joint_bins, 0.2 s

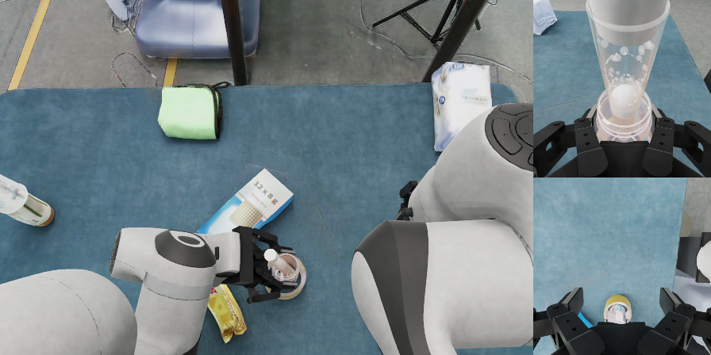R joints 0 -40 1 -153 -1 112 45, 330 -251 308, -2 -3 -100, -100 -1 2, 85. L joints -32 6 3 -152 -101 134 106, 338 -75 114, 0 -81 -59, -100 -1 1, 51. Camera 207 -53 880, 39 2 -92, -2 -100 -3

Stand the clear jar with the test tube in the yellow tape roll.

128 128 128 128 128 128 128 255 128 132 128 129 126 127 131 33
